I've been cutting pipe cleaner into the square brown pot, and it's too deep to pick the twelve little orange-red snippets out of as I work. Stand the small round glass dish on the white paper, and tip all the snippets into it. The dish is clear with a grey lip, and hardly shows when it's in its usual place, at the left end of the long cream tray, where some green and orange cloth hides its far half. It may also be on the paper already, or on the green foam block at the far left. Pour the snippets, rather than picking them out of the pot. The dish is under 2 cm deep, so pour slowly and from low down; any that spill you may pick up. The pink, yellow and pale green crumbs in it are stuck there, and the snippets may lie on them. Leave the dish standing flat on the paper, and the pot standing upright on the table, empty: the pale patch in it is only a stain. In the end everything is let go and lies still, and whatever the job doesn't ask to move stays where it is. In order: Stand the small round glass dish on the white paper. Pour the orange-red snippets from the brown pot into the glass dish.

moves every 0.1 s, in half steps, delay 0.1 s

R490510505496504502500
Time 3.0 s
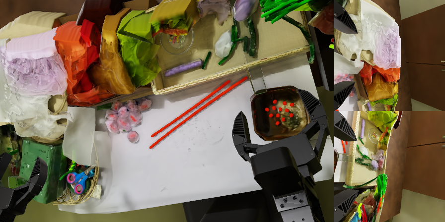C613 R487650239468558575591497541094e540641132 L352652202500558582600501500095e387641085

R480518509492506505500
R461532515486510510500
R451542523481514514500e422528542
R457532518485508512500e450518537
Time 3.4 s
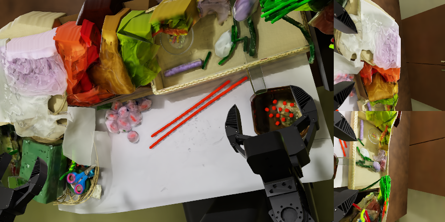C613 R482656241470563572593504535094e530645136 L352652202500558582600501500095e387641085

R464532519485510509460
R455542521481514511460
R451534520484510513461e457506529
R457538522485510512460
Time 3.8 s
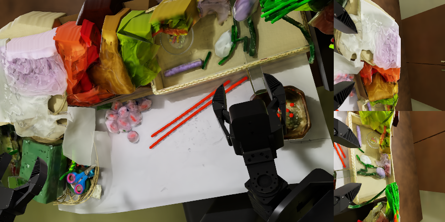C613 R473663245471569567595515526066e517648142 L352652202500558582600501500095e387641085

R454546523481514511463
R456538517483512511473
R457540518483510511486
R451544520480512513495e494500534
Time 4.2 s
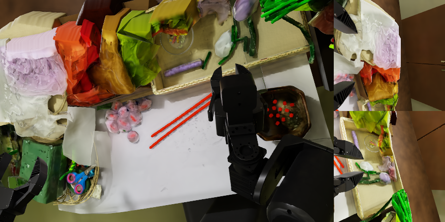C613 R465671249471574561596525515025e514648148 L352652202500558582600501500095e387641085

R457538518483510511500
R459540519485512509500
R451544520481514511500
R454538515483510511500e496496536
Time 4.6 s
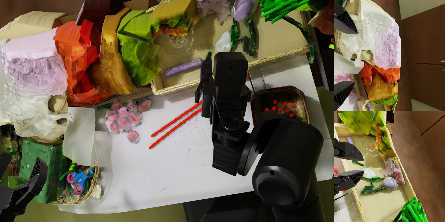C613 R456679253470579554594534502022e512648154 L352652202500558582600501500095e387641085

R457538518483510511500e496496536
R455544521481512511500
R457538518485512509500
R462530514486510507500e494494532
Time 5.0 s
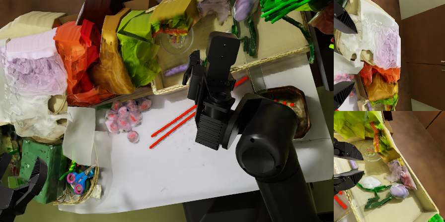C613 R449687257468582547591541491022e509647160 L352652202500558582600501500095e387641085

R466528511487508508500e500494533
R477524514490506505500
R480520509492504505500
R480514509495504504500
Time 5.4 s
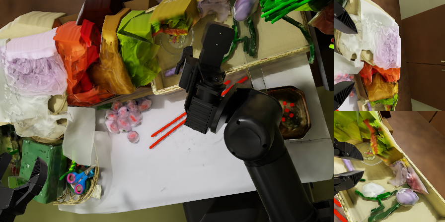C613 R442693259466584542587545481022e508646166 L352652202500558582600501500095e387641085

R487510506496504502500e519494522
R488508504496502502500e529494526
R495510504496502499500
R491510503
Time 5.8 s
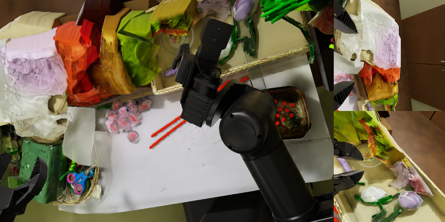C613 R439695261465585540586546477022e510645170 L352652202500558582600501500095e387641085

R490508505496502502500e513494520
R490508505496504502500e520492525
R495506504
R494502498
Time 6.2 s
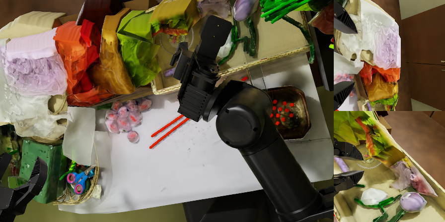C613 R437696261465585538584547474022e512644173 L352652202500558582600501500095e387641085

Re507498507
Re508498505
hold
hold
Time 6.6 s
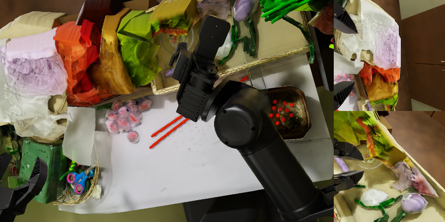C613 R437697261465585538585547474022e512643174 L352652202500558582600501500095e387641085

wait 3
R501506510
R501512517
R497526519e512488529
R493538514e514486530
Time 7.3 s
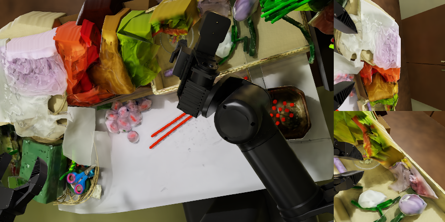C613 R436698264464585538584547474022e512643176 L352652202500558582600501500095e387641085

R496540509
R496524502
R497518505
R491516506e507490519
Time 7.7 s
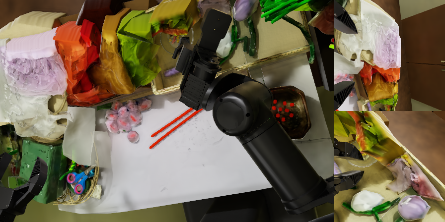C613 R436704266465585538585547474022e513641180 L352652202500558582600501500095e387641085

R492516505e510488521
R498516503
R497514501
R499510502
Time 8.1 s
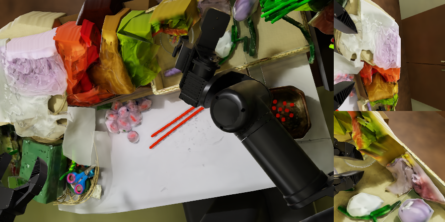C613 R435708267465585538584547474022e514639183 L352652202500558582600501500095e387641085

R495508504
R493510503e505490518
R494508501e510490518
R501506503501498498477
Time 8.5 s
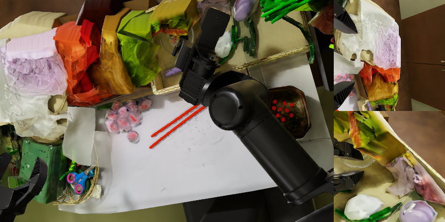C613 R434709267465585538584547473022e514638185 L352652202500558582600501500095e387641085

R498502499500498500477
R500502500500500500485
R501502498500500500493
R501502498500500500493
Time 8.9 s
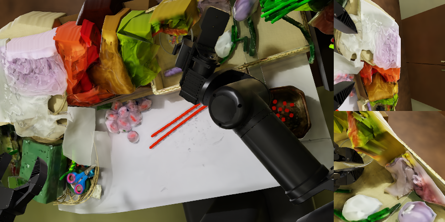C613 R434710268464585538584547474007e514638186 L352652202500558582600501500095e387641085

R501502498500500500493
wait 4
R502492494
R504482491
R511466479497500493493
R518454469496500488493
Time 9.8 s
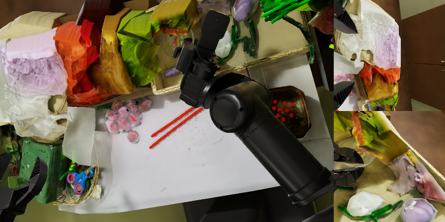C613 R435708265466587537586545474007e516638185 L352652202500558582600501500095e387641085

R519450460495500485493
R523454453494500480493e524500496
R513468473498500489493e518496505
R505454482500498493493
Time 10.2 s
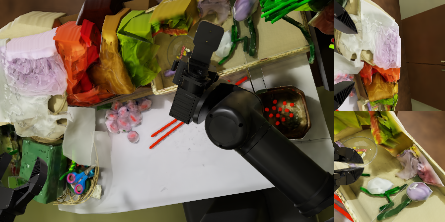C613 R441701256478592533590532471007e520639183 L352652202500558582600501500095e387641085

R510434478498500492493
R512428467502496501493
R519440460503492507493
R529472448502490508493
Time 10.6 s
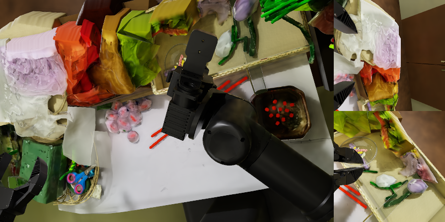C613 R444691249481593532592528474007e525639181 L352652202500558582600501500095e387641085

R528490442503488509493e574494467
R533502438503486509493e576488464
R519500460503490507493
R517504459501492506493
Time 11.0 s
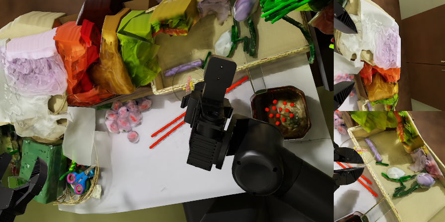C613 R450690238473591531593533482007e539637174 L352652202500558582600501500095e387641085

R523506453502490508493
R534514441502488508493
R521508464501492506493
R520510463501492506493
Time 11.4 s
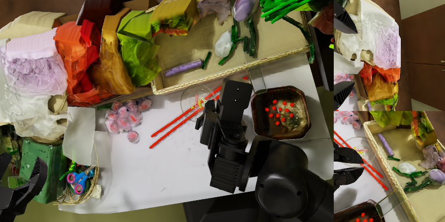C613 R455692227467590530592538489007e550635167 L352652202500558582600501500095e387641085

R522512455503490509493
R534522441502488508493
R521512461501492506493
R521510464499492504493
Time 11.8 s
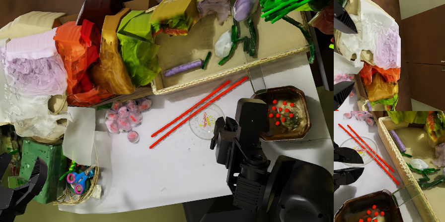C613 R460696217460588528590542495007e559630161 L352652202500558582600501500095e387641085

R522512455501488510493
R533522443500488507493
R522514462499492504493e524478475
R518510464501492506493
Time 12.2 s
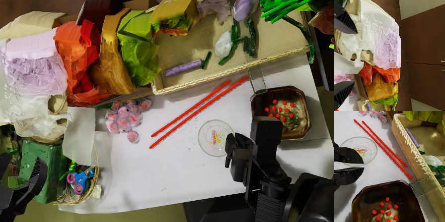C613 R465700207454586524588547502007e567623157 L352652202500558582600501500095e387641085

R522512459502492508493
R528518449498490506493
R521514464499492504493
R514514478502496504493
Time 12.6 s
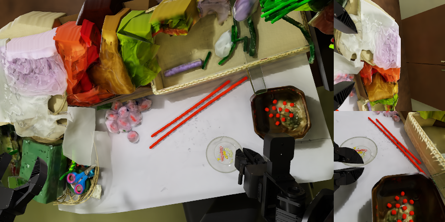C613 R470704197449584520586550508007e572618153 L352652202500558582600501500095e387641085

R510516485502496504493
R510518485
R509514489499498502493
R505510492
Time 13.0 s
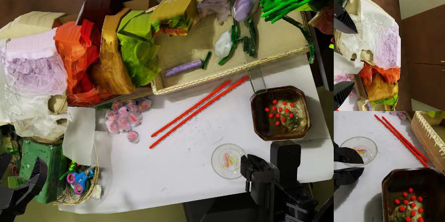C613 R472707193447582519585552511007e573616152 L352652202500558582600501500095e387641085

R505508496501498503493
R502506497
R502508501
R498510503
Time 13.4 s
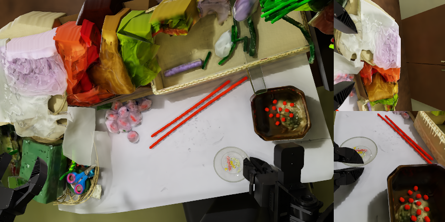C613 R474709192446582518584553512007e574615151 L352652202500558582600501500095e387641085

R497510505
R497504505
R497500505
R497498505
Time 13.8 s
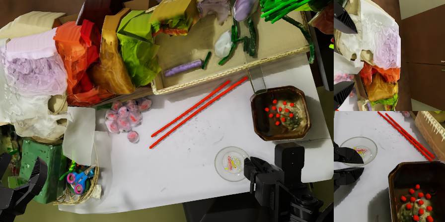C613 R474711191446582518584553511007e573616151 L352652202500558582600501500095e387641085

R497498505
R498500506
R498500506
R499498504
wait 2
R499500502500500500516
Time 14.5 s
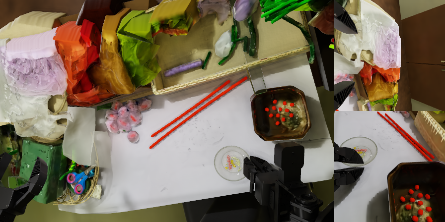C613 R473711192445582518584553511007e573616151 L352652202500558582600501500095e387641085

R499500502500500500516
R500500500500500500513
R500500500500500500505
hold
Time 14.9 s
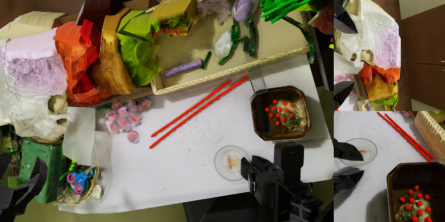C613 R473711192445582518584553512021e573616151 L352652202500558582600501500095e387641085

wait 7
R506488499
R509474497
R514454500504500498500
R517440499
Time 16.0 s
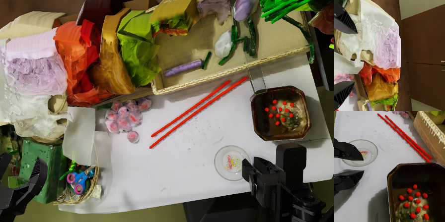C613 R475707192446582519584553512021e575613152 L352652202500558582600501500095e387641085

R511444512511500490500
R506458523518498483500
R495464533522498481511
R496470543525498476511
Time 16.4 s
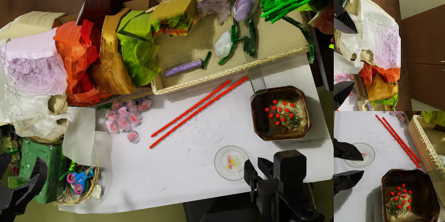C613 R478698195454585527589543516023e578609153 L352652202500558582600501500095e387641085

R488472540526498479515
R488472540526498479510
R492474538525498476506
R491474539525498476500
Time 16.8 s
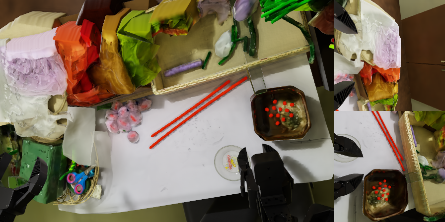C613 R478693205471586543595521523037e573615153 L352652202500558582600501500095e387641085

R489474538524498478500
R489476536522498481500
R491482525515498488500e476526496
R494488517511498490500e482522495
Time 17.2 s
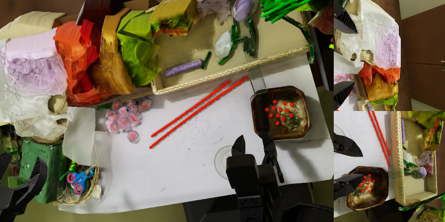C613 R477689212484581556597501526038e567623155 L352652202500558582600501500095e387641085

R500488519512500489500
R496490517511498490500
R497494512510498492500
R498494511507500493500
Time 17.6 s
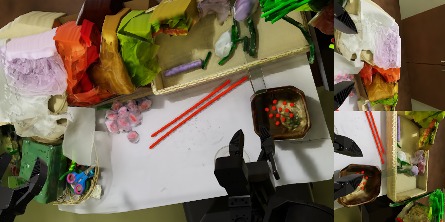C613 R477686216489577563596492526038e564627154 L352652202500558582600501500095e387641085

R497498505
R496496507505500496500
R499496509506498494500
R497496508506498494500
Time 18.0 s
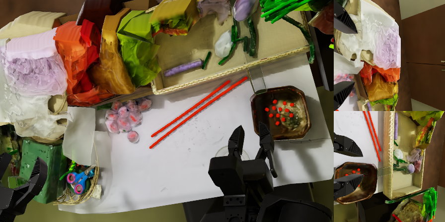C613 R477685218492575566596487526038e562628155 L352652202500558582600501500095e387641085

R498496506e489510488
Re493510486
hold
hold
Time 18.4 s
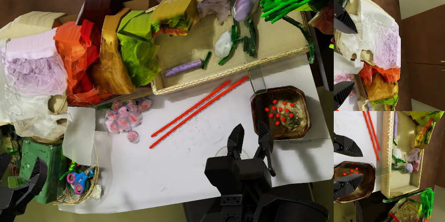C613 R477685219494574568595484526038e560630154 L352652202500558582600501500095e387641085

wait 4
R499516509500504500500
R500532519500508500500
R499550523498510499494
R499552523498508499494
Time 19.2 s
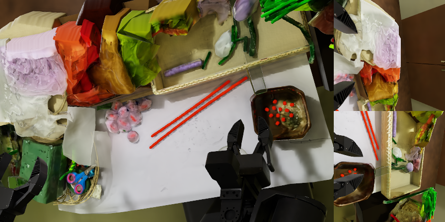C613 R477689222496573568596484523038e558632153 L352652202500558582600501500095e387641085

R500546522500508500495e471522486
R501526513e479514484
R504524505
R503526507
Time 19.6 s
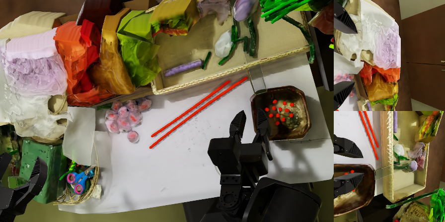C613 R476696225498573568597485519033e553635151 L352652202500558582600501500095e387641085

R504526505
R501522503
R499518504
R501510503
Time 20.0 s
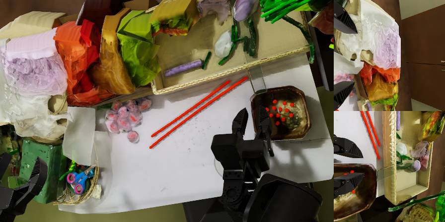C613 R476701226499573568597484519033e552636151 L352652202500558582600501500095e387641085

R501510503500500500495
R501512503500500500495
R501514503
R501512503
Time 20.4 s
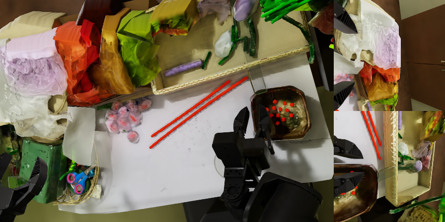C613 R477703226499573568597485519029e552636151 L352652202500558582600501500095e387641085

R499508502500502500471
R500504500500502500471
R500502500500500500481
hold
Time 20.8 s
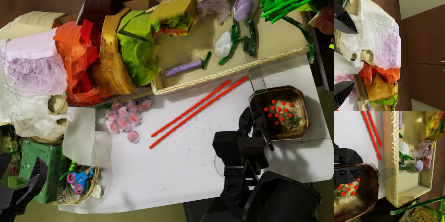C613 R476704227499573568597485518004e551637151 L352652202500558582600501500095e387641085

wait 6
R502500494
R502498489
R507492471
R508488455
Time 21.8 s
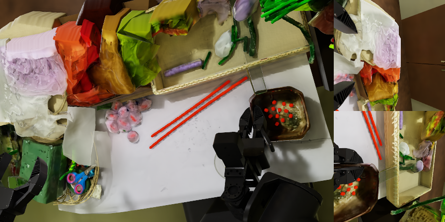C613 R477704225499573568597485518005e552636150 L352652202500558582600501500095e387641085

R503476447497502501496
R500466445495504504496
R485462457488506511496
R476462468480510516496
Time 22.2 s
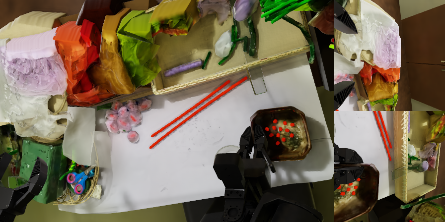C613 R477700214499577564598487518005e555635145 L352652202500558582600501500095e387641085

R468458484478512519496e474516478
R462462485474514521496e465522477
R463462488474516521496
R463462490477514521496
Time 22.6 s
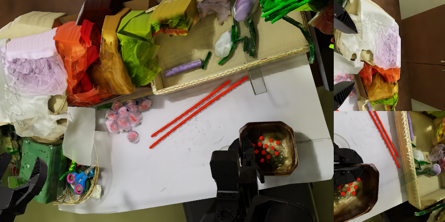C613 R471695207492588548599503511005e551637142 L352652202500558582600501500095e387641085

R462462492478514524496
R463464488478514524496
R464464489478514524496
R463464488476514525496
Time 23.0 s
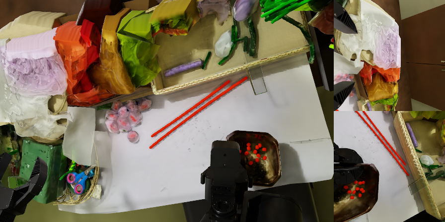C613 R463689202481593531598520499005e545640141 L352652202500558582600501500095e387641085

R463470490476514525496
R461474487478514526496
R464482486479514525496
R464488482476514525496
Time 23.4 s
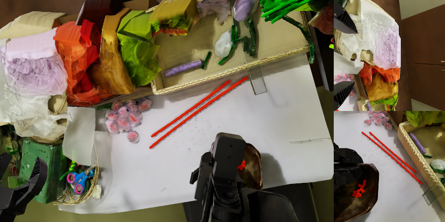C613 R454684198466593517592536486005e542641140 L352652202500558582600501500095e387641085

R466490483478514526496e507496497
R469492485482512524496e516494501
R480496487487506516496
R480498487488506514496
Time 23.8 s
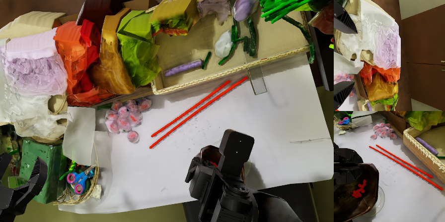C613 R448683194452587507583548472005e542641138 L352652202500558582600501500095e387641085

R482500491490508512496
R484500495491506511496e509496501
R486498496493506510496e513496506
R489498495496504509496
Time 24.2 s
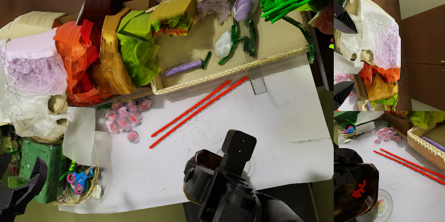C613 R444684193445583503578552465005e542641137 L352652202500558582600501500095e387641085

R488500492495502508496
R490502493495502508496
R489500498496504507496
R494498498
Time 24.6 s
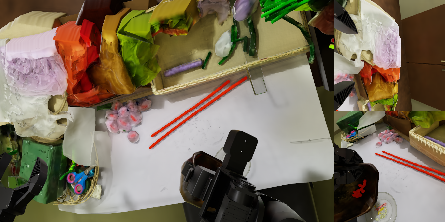C613 R442685191441581501574555461005e543640137 L352652202500558582600501500095e387641085

R497496501
R499494502
R498494503
R498494503
R498494503
R498494503
R499496502
